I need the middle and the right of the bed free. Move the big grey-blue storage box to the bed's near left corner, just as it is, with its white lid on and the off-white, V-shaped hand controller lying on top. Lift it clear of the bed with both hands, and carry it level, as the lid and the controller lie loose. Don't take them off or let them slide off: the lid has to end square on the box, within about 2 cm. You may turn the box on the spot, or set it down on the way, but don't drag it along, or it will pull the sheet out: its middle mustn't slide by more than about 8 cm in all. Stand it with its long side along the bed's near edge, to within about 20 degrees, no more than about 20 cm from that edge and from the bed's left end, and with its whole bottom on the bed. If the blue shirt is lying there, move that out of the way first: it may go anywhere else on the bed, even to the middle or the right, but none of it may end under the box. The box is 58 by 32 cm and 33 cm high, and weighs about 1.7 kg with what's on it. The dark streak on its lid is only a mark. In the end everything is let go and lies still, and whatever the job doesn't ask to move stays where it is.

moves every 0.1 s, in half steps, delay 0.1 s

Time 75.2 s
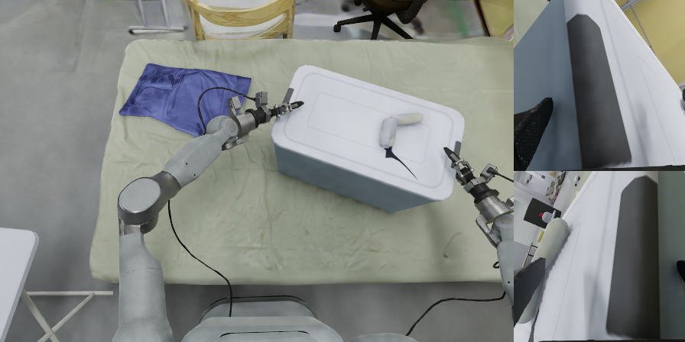C570 R657734349469528591555583493104e643674208 L539736394584528546545416469101e431683287

R482488504 L525476485502506496500e500506498
R482490502 L524482483499506494500e500508498
R482490502 L524484483499504494500
R482490504 L524486483499504494500
R482490504 L524488483499504494500
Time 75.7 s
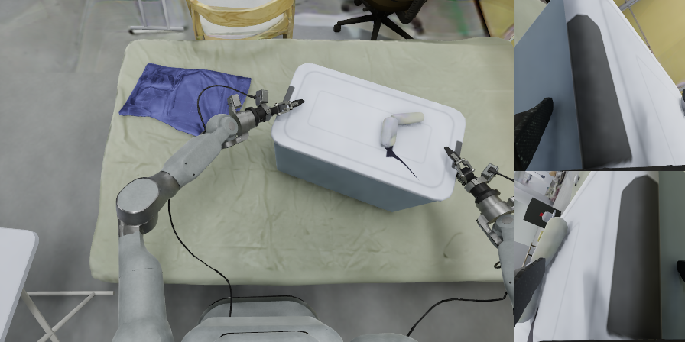C570 R657734348469528591555583493104e644673208 L540734395584528546545417468101e430683287

R482490504 L524488483500504496500
R482490504 L524486483500506496500
R482490504 L524486483499506494500
R482490504 L524484483499506494500
R484490504 L526484483500504496500
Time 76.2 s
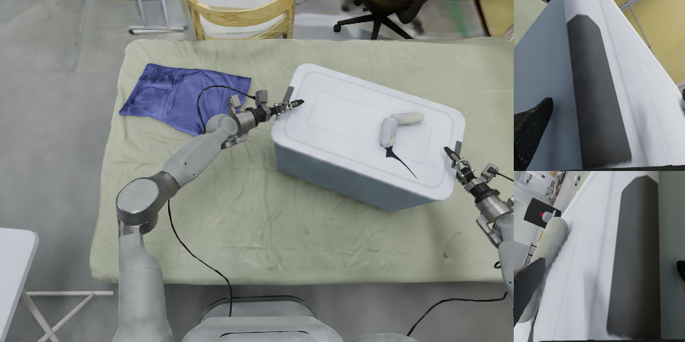C570 R657734349468528591555583493104e644673208 L539735395584528546545417468101e430683287

R484490504 L526484483500504496500
R484490504 L526484483499506494500
R484490504 L526482483499506494500
R484490504 L527482485501506494500
R484490504 L527482485502504496500
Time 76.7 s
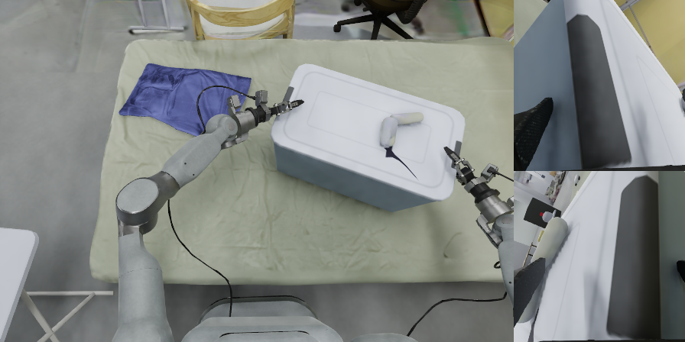C570 R657734349468528591555583493104e644673208 L539735395584528546545416469101e430683286

R484490504 L527484485500504496500
R484490504 L528486483500506496500
R484490504 L526484483499506494500
R482488504 L522480481501504494500
R478488504502496504500 L520480478501504494500
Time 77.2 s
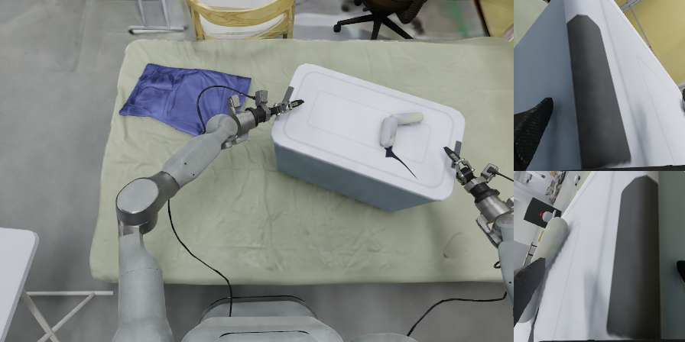C570 R657734349468528591555583493104e644673208 L539735395584528546545417469101e430683286

R474486505502494504500 L513480472
R472486505502494504500 L509480471500502496500
R469480507504494504500 L505476471
R467478508504492502500 L503472470500502496500
R465476508504492502500 L500470468499500494500
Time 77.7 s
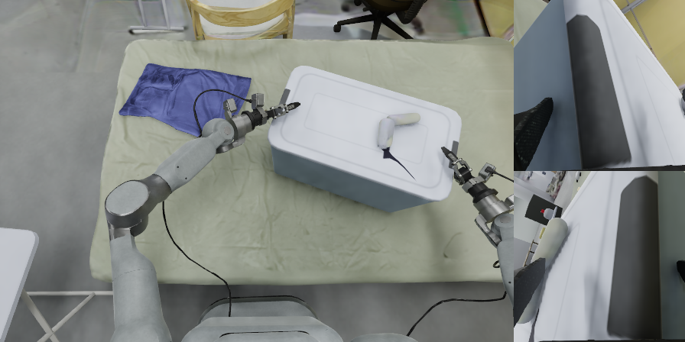C570 R654734348466529590554584494104e644672208 L535734392583528548546417470101e424683284

R463472508504492504500 L498468466501500494500
R461472508504492504500 L496468464502500496500
R459472509504492504500 L494468464502500496500
R458472507502492504500 L492466463501500494500
R456472507502490502500 L492466463499500494500
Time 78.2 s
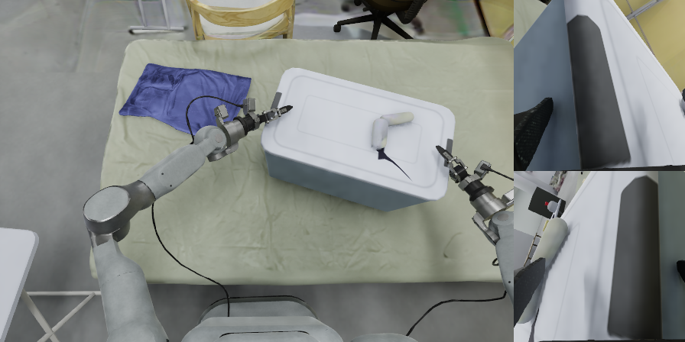C570 R649731349462529588555584496104e644671208 L528732387581528552547417472101e413681280

R454474507504490502500 L490466461500500496500
R452474505504490504500 L488462461502500496500
R448474506502490504500 L484462460504500496500
R446472506502490502500 L481464458504498496500
R442474504504490502500 L479466454502498496500
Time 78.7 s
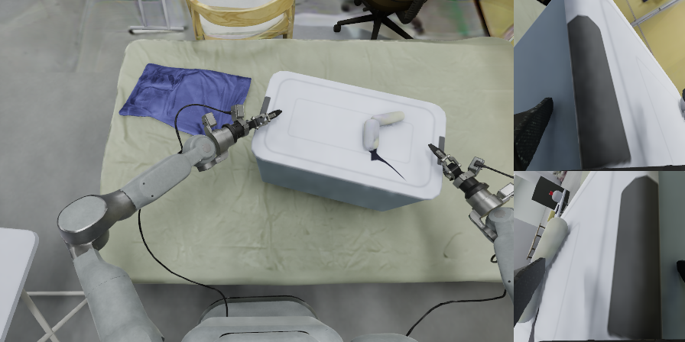C570 R641729349457529586555584499104e644669208 L518729381578528556549416475101e402679274

R440476503504490504500 L477468452502500496500
R436482501502490504500 L472470451502498496500
R432486499502488504500 L470472449502498496500
R427490496502488504500 L466478447502498496500
R423488496502488504500 L464482446502498496500
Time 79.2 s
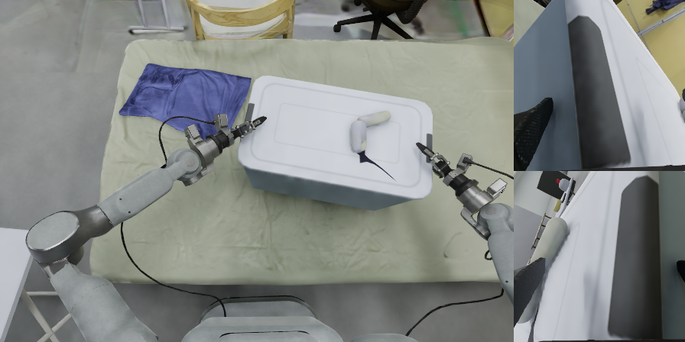C570 R629726350452528583555584504104e644667208 L505726373574527562550416478101e390676264

R443490498500492504500 L487488459
R445492496500492502500 L487492457500502498500
R433490495502490502500 L474490448502500498500
R439492493502490504500 L484490460
R439494493500492504500 L484492460500502498500
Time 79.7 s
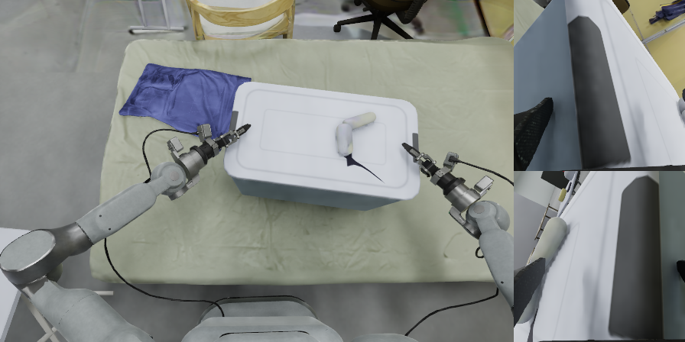C570 R617726349447528580554584507104e644666207 L491725365570527566551416481101e380674253

R431494491500492504500 L475488452502502498500
R437492491500490504500 L482490462
R438496489500492504500 L484488462502502496500
R430494489502492504500 L475486452502500496500
R436494489500490504500 L482490464
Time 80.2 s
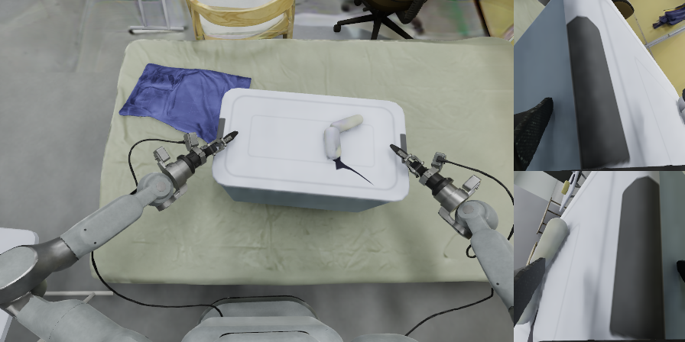C570 R608725348445528579554583509104e644665207 L482725359568528568552416483101e375672244

R436496487500492504500 L484490462
R428492488500492502500 L473486455502502496500
R434492485500492504500 L480488466
R436492485500492504500 L482490464
R428492486500492504500 L473486455502504498500
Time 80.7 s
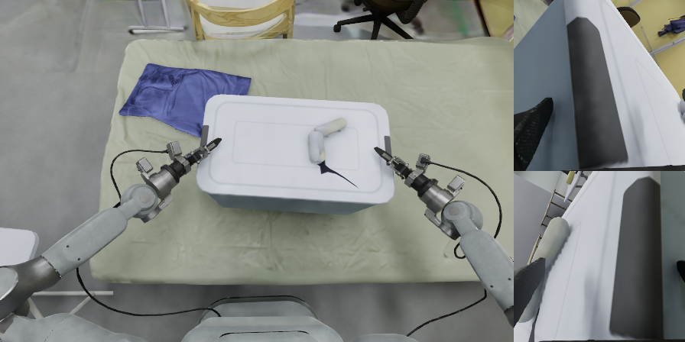C570 R596726346442528577554583510104e644665207 L470725353566527570552416484101e370669232

R434492485500492504500 L480492466
R434492485502492504500 L482490468502502496500
R426494484502492504500 L473488459502502496500
R434494481500492504500 L480492466
R432494481500494504500 L480490468
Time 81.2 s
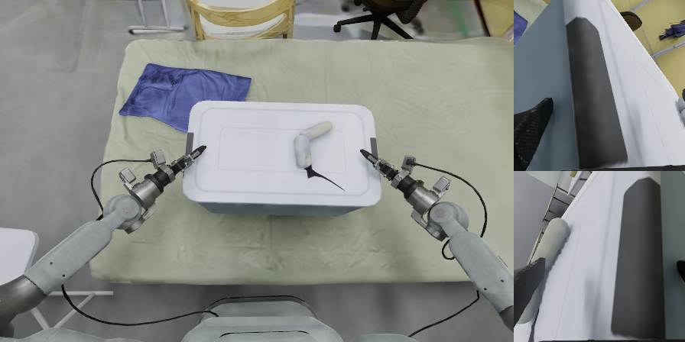C570 R585726344439528575553584512104e644665207 L458725347563528573553416487101e367666222

R425492480500494502500 L473488459504504496500
R431492479500492504500 L479492470
R431492479501492506500 L479494470
R423494478500492504500 L472488461502504498500
R427492476500492504500 L477492472
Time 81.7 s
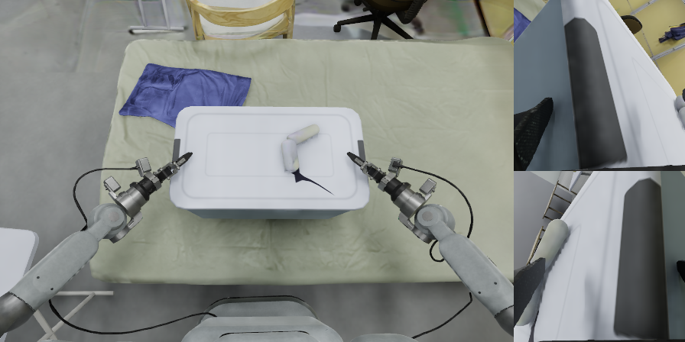C570 R574726342439529574554583512104e644666207 L447725341562527573553416486101e365664213

R429488478502492504500 L477492472
R421488476502494504500 L470490463502504496500
R427486476501492506500 L475494475
R427486474501492506500 L475494475
R421490474502494504500 L470490465500506496500
